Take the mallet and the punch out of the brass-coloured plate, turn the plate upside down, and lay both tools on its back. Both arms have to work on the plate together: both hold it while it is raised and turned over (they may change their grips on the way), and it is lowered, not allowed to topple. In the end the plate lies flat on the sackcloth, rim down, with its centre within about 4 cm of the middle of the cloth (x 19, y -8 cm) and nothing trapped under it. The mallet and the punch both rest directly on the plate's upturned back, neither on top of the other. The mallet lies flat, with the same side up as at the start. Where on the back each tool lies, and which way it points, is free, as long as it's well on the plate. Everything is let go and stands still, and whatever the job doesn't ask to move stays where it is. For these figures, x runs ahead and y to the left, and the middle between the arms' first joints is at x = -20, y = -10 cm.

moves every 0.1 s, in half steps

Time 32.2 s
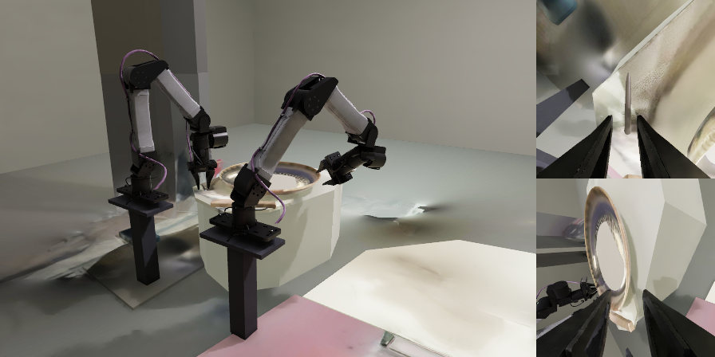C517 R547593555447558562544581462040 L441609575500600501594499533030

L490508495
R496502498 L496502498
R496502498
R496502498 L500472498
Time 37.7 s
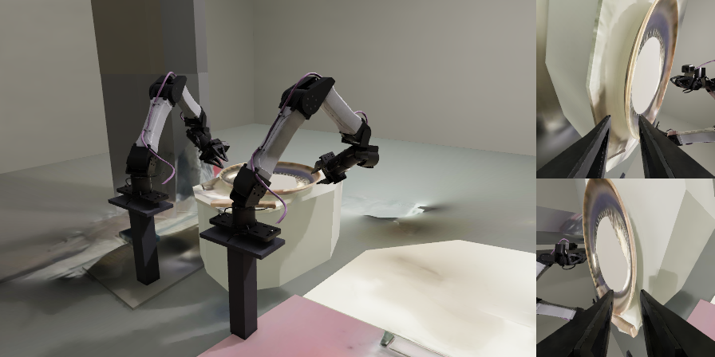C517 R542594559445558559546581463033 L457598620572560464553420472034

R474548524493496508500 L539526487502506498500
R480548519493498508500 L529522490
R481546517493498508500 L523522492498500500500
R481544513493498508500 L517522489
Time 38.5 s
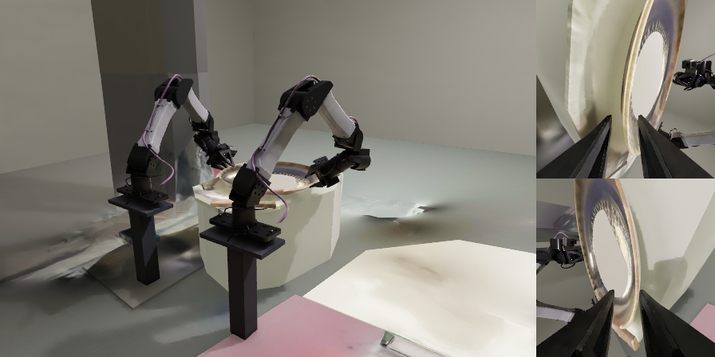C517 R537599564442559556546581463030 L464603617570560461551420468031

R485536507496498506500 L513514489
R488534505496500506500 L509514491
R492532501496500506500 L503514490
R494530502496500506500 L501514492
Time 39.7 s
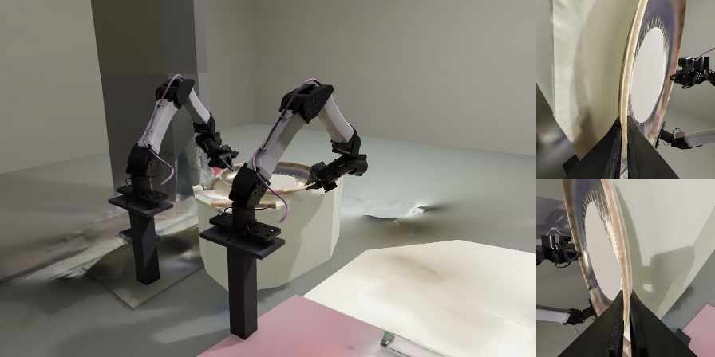C517 R535605564440560553547580463005 L466604616570560460549420466005

R500494502500504504500 L498504500494496504500
R500494502 L498504500494496504496
R500496502 L498504500494496504496
R500496502 L498504500494496504496
R500496502 L498504500494496504496
R500496502 L500504500494496504496
R500496502 L500504500494496504496
R500496502 L500504500494496504496
R500496502 L498504500494496504496
R500496502 L498504500494496504496
R500496502 L498504500494496504496
R500496502 L500504498494496504496
R498496502 L500504498494496504496
R498496502 L500504500494496504496
R500486506506502502496 L500494500496496498496
R499474508510504501496 L504484502500494494496
R499442518524504500496 L512450505505494482496
R498408526538504497496 L522418506513494469496
R498380530551502490496 L525388508523494460496
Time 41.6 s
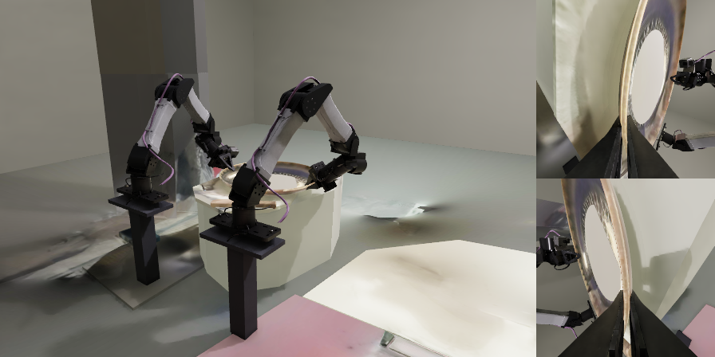C517 R535604564443561555548579462005 L466604616570560463549421465004

R499352532563500485496 L527358510532498448497
R499356534559498489496 L527360510528500450497
R503336536570496483496 L531334513535502443497
R505350539565494487496 L533344513530502446498
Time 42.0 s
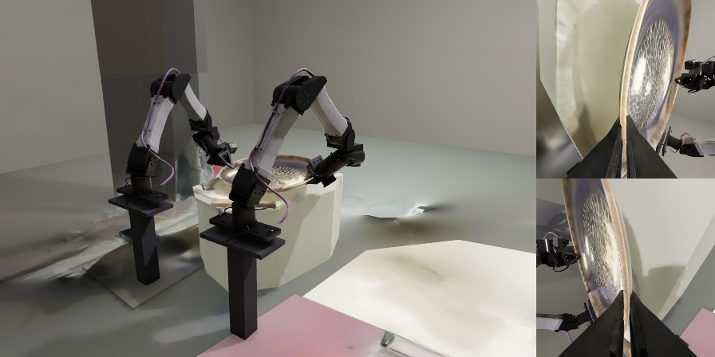C517 R535599564448562559553577466005 L465600616573561470547423458003

R503360536561494491496 L531352511526504448498
R505342539569492485496 L531332513533506440498
R503352536567492489496 L531342511529506442498
R503356534565492491496 L529348508527506444498
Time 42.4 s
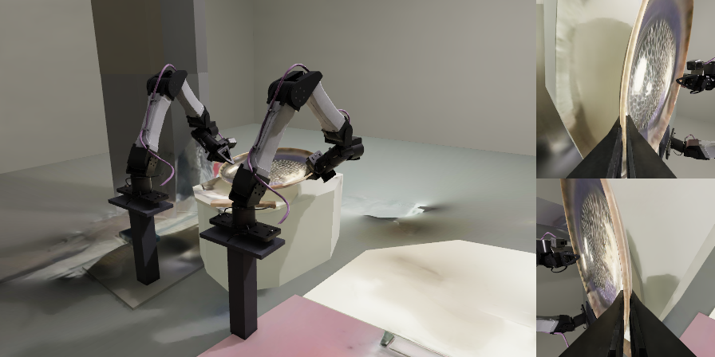C517 R535595564451561562557576470005 L466596616575561474545424453003

R503364534561490493497 L531356511522508446498
R501340534571488486497 L529334508531510440498
R499344532569488487497 L528338506531510440498
R499346532569488487497 L528340506529510442498
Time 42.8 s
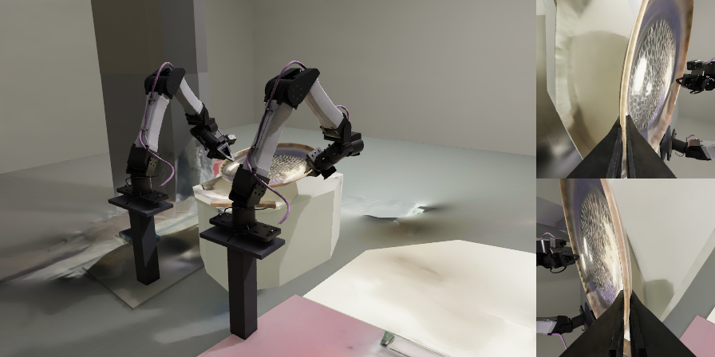C517 R535592565453561564559576472004 L466594617576560476544425451003

R501356532565488491497 L528348506527510444498
R499336532576486484497 L528328506535512439498
R498342530571486486497 L526334504533512440498
R498342530571486486497 L526336502533512440498
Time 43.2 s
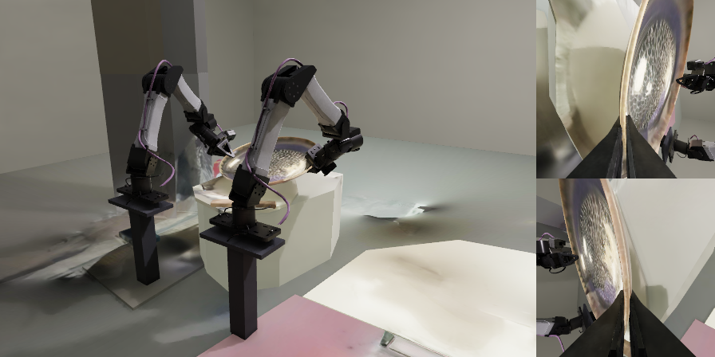C517 R536588565456559568562574476004 L466589617578559479541426446003

R499350532567484489497 L526346504529512442498
R498330530576482482497 L524326502539514437498
R496338526572482484497 L522334500535514439498
R494340526571482486497 L522336500535514441498
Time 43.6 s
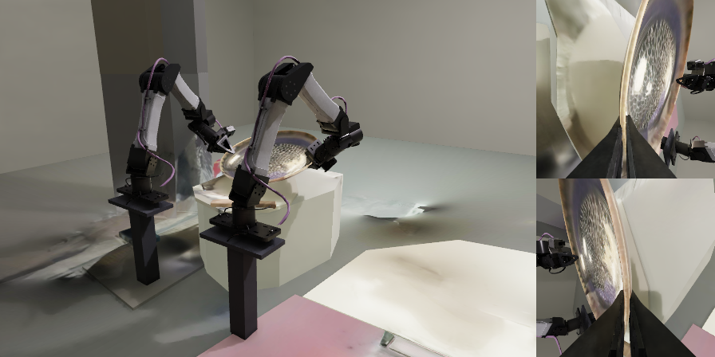C517 R536585566458558570565573479004 L466586617580557482539427444003

R496348526569482487497 L524344502531514442498
R494360524565482489497 L522356500528516446498
R492334521574480482497 L520330498539516439498
R492334521574480482497 L520330498539516439498
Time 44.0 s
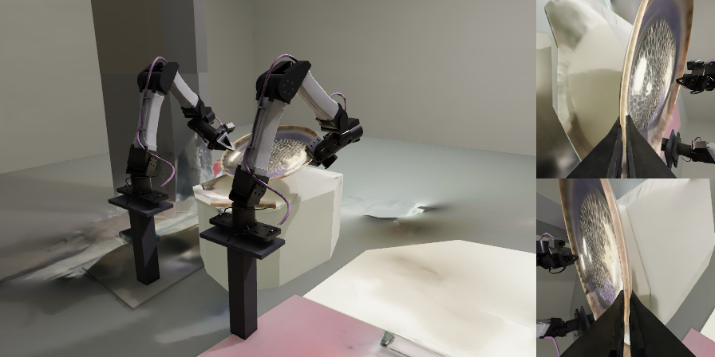C517 R537581567460556573568572483004 L467582618583554485536429440003

R492342521572480484497 L520336496537516441498
R490332519576478478497 L518328495543520439498
R487354517568478483497 L515350491536520445498
R483336513574476474497 L511334489545522439498
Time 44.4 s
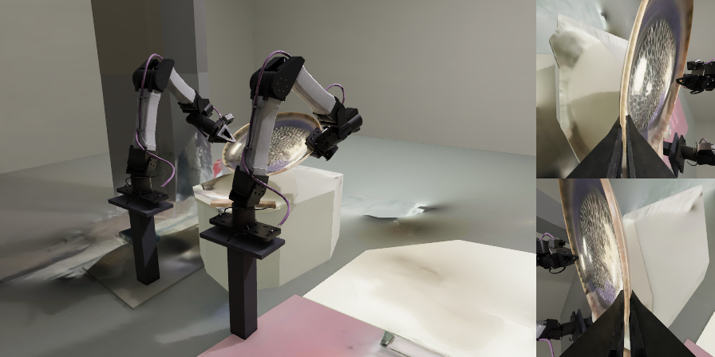C517 R537573568463551578572568489004 L468574619586550490532432433003

R485344513572476478497 L511342489543520443498
R485354513568476479497 L511350487538520445498
R485344513574474472497 L511338487547522442498
R483356511568474475497 L509352487542522447498
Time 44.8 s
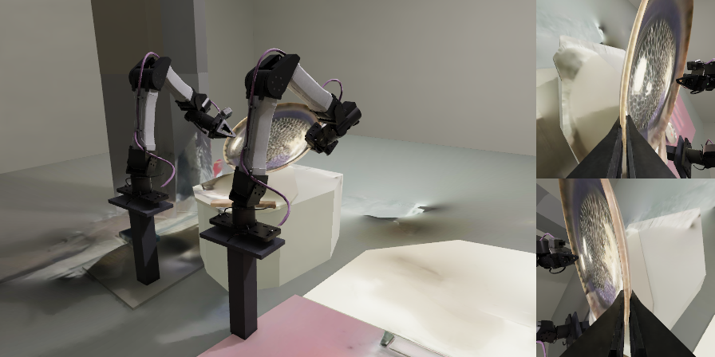C517 R538569568466547581576565494004 L468569620589546494528436428003

R481338507575474468497 L507336485551524442498
R481344509570472471497 L507342483546524446498
R481354507564472473497 L507352483542524449498
R482350505569472467497 L506348480550526448498
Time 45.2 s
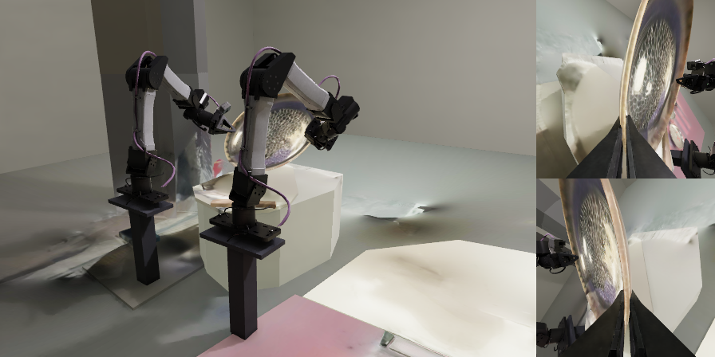C517 R538563569469541586580560500004 L468564621592540498524441422003

R480344502576470458497 L502342478561526445498
R478348500573470460497 L502348478558526446498
R478352502565470463497 L502352478552526452498
R480348500568470457497 L502350478558528450498
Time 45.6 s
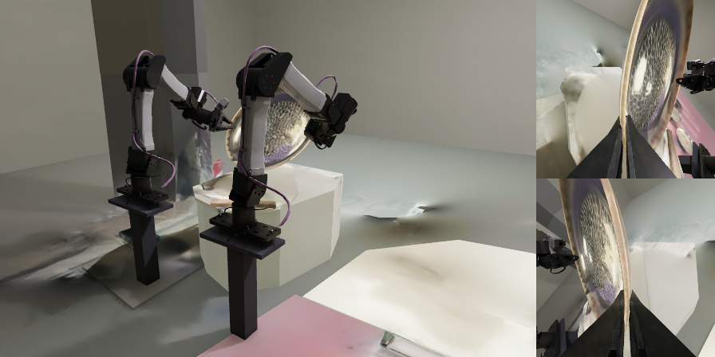C517 R538559570472534590584553506004 L469560622594533502520448417003

R478348498574470448497 L498350476568528449498
R476356496568470451497 L496356474564528453498
R476350496573470444497 L494352473572528454498
R476354494564470449497 L496358474566528457498
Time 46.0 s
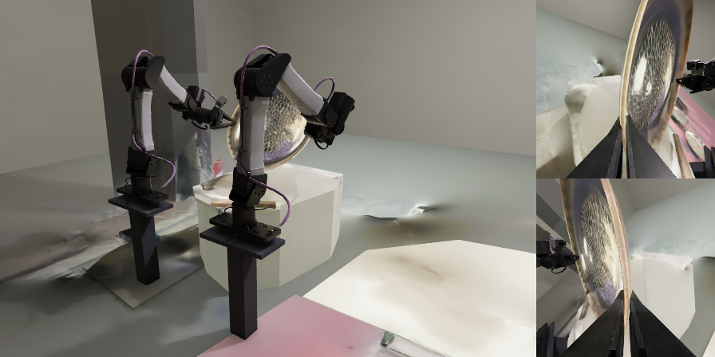C517 R539557571473527593588547511004 L469557623596526504516455412003

R475352492569472439497 L492358471574528456498
R475354490572474431497 L490360471582528456498
R475354490578474424497 L488360473592526455498
R475358488570474429497 L488364471583526460498
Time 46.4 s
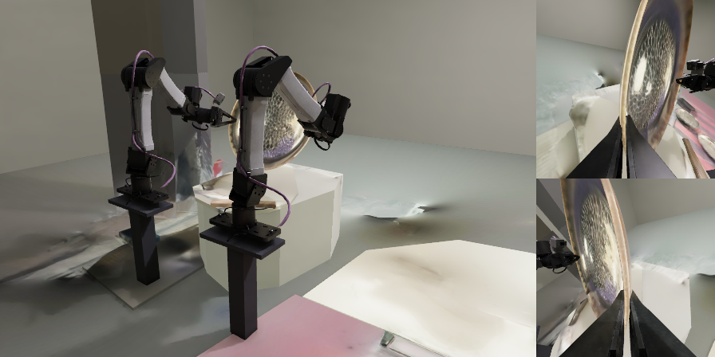C517 R539554572475517595591537517005 L469553623598517507513465407003

R477362488570476421497 L486370473589524461498
R479372488571480417496 L486382473595520463498
R483392489571484409496 L486400475603518464498
R485408489572488403496 L486416479607516466498
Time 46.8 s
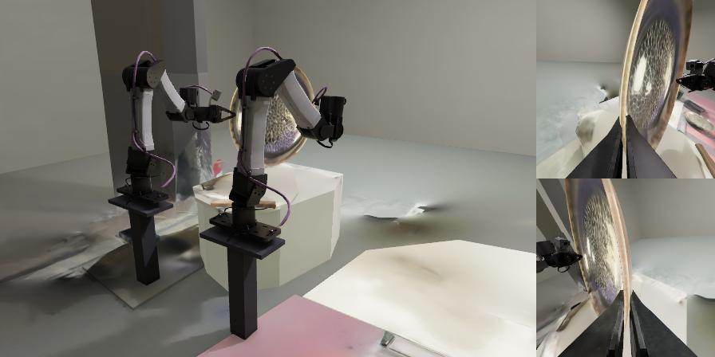C517 R538549572473503596594522525006 L469548624600503508508481402003

R489416489571490395496 L483426485615512471498
R493418489571494387495 L481426486624508474498
R495420490572498379495 L477426488632502476498
R497426488572502371495 L475426492640498479498
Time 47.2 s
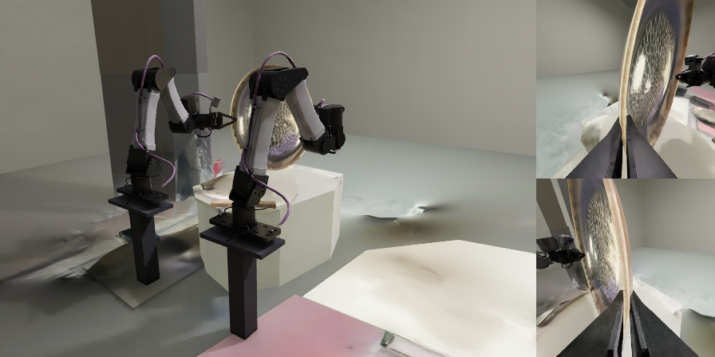C517 R539552573470496595595508530006 L469553625600496505505492400003

R501436488567506367495 L474434496646494483498
R505442490565510361494 L474444500649490490498
R509446491564514357494 L474456502649488496498
R511456493562514352494 L473464506649486498497
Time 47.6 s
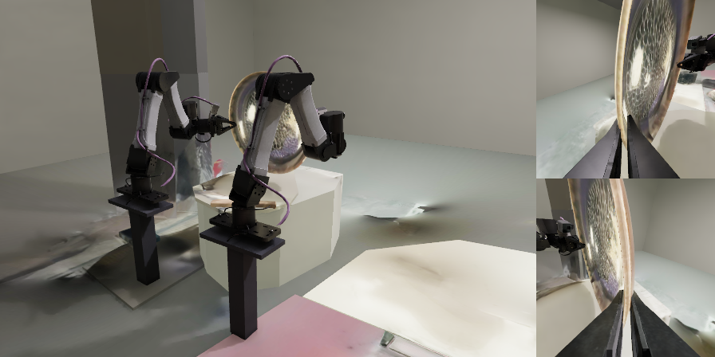C517 R538557574466496594593482532008 L469558625600496504504519402006

R513476493560512352494 L475470510651486498500
R514494495556512354493 L477480516651486498495
R516516495553510358493 L476494518648486500494
R516528497551508358492 L476502518650488500493
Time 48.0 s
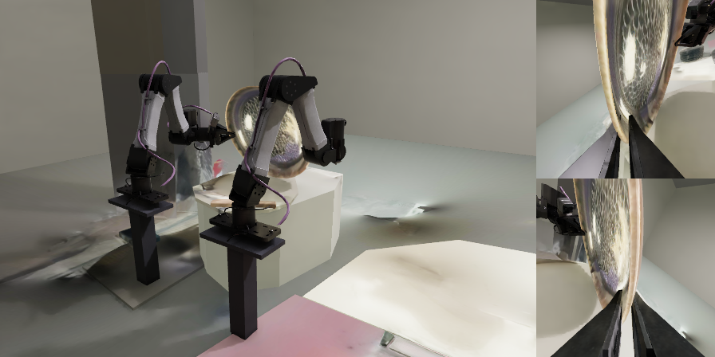C517 R537564573464500593583454532011 L467569624600501502502544410010

R518536497553506358491 L478504518652492500492
R522546500553508358490 L482510523652492500491
R526542502548510375489 L488498527633490498489
R532562505546514381488 L490510527629490498488
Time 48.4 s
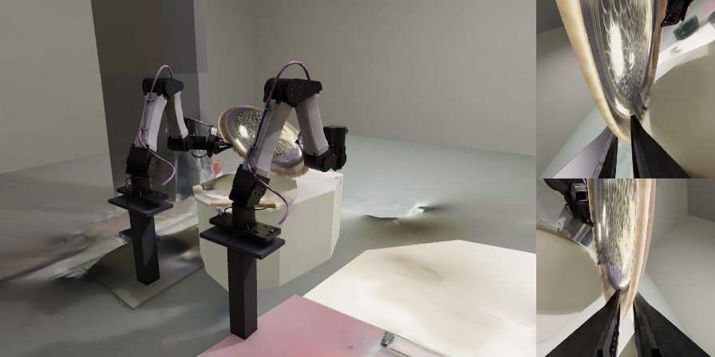C517 R535571571457501590561427530015 L465578623600503498497570429014

R534576507543516387486 L494520530625490498487
R535556511538518403485 L495510532613488497487
R535556515538520403485 L495518534613488497490
R539556519540522401484 L499524536614488499490
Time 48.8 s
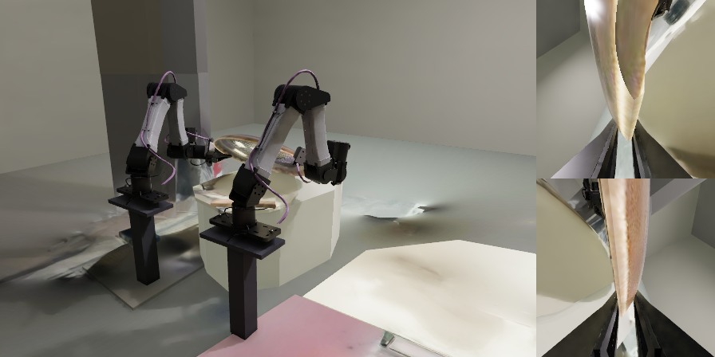C517 R534583569453504588542413526017 L464589622600505497494584446016

R541542519537522411490 L501504536607488496490
R542546521537524409490 L503506538611490497490
R544544526538524405490 L505510541610488499490
R544534528535524412490 L507500543602488498490
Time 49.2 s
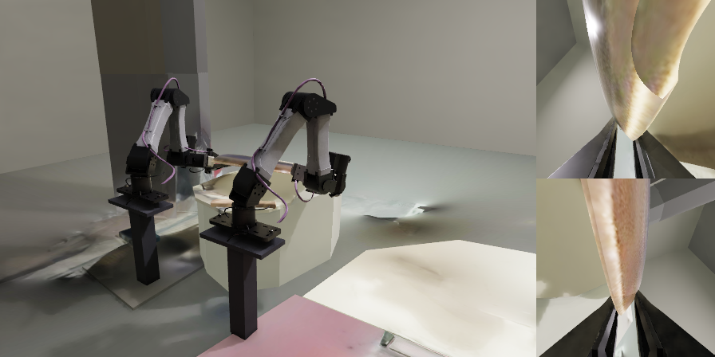C517 R533593568453505588525405519019 L463597620600506496493594466018

R540534525530522422490 L505500535593490497490
R536528523527520432490 L506500529580492498490
R534528523525518436490 L506502525574494500490
R532526521523518440490 L506504523568496499490
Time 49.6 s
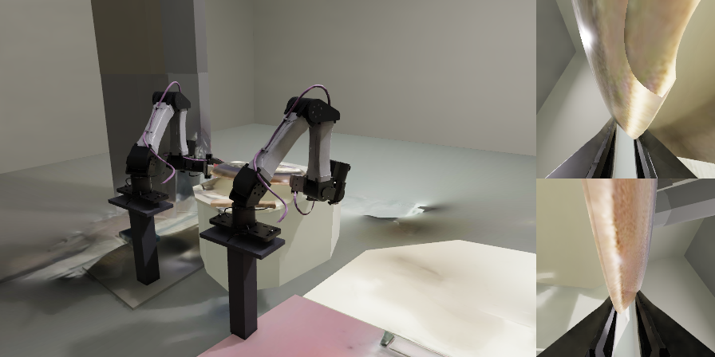C517 R532598567453506588515402514021 L463601620600507497492598479019

R530524522518516445490 L506502523562496499490
R530520522518518449490 L506500523556496500490
R528518522516516455490 L507498519550496500490
R524518520513514459490 L507498517544498499490
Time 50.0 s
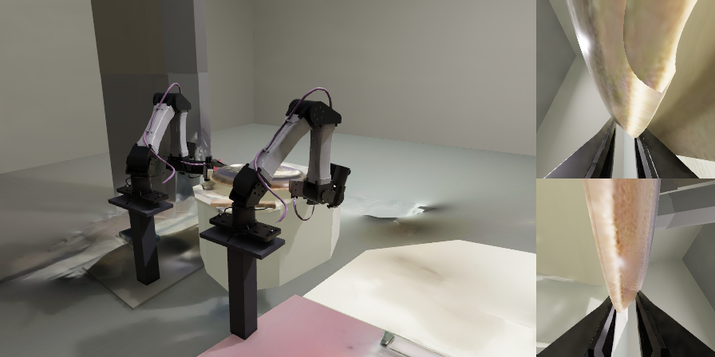C517 R532601566453506588508401512022 L462604620600508496491599488020

R523518520511514463490 L505500512540498499490
R519518518509512467490 L505502508536500499490
R519518518509512469490 L505500508534500499490
R519516518509512469514 L505498508532500499514
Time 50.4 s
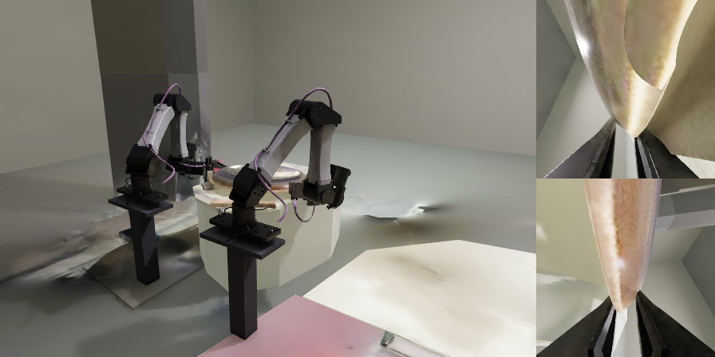C517 R532602566453507588506401511022 L462605620600508496491599491021

R519516518508512471500 L505498508530500498500
R519516520508512473510 L505496508530500498511
R517508519508510473500 L505506510524494502500
R517500519510508473500 L505508512522492502500
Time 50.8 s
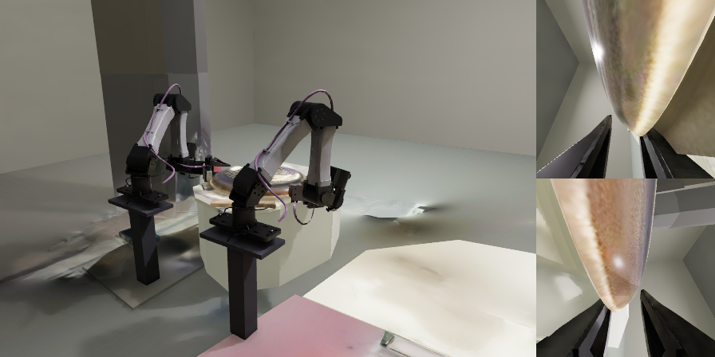C517 R533605567456509589503401511034 L462604619600507493493600496032

R515498517510508475500 L505508512520492504500
R511496513508506479500 L503506512518494503500
R507498509507504485500 L503506512516492503500
R506498506505502488500 L503506512512492503500
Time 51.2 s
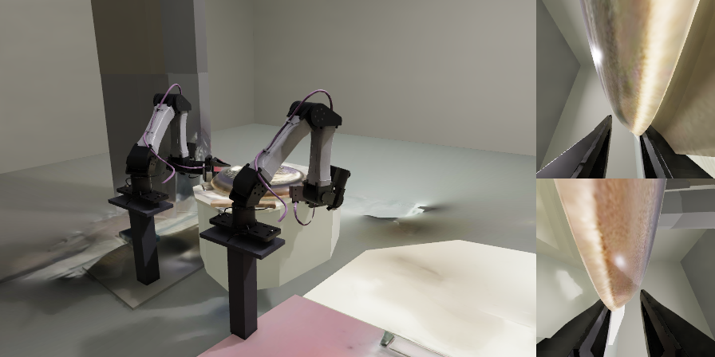C517 R534604568458509590497400509034 L462604619600506493494600500032

R504500506503502492500 L503508514510492503500
L503508514510492503500
L503508514510492503500
L503508514508490503500
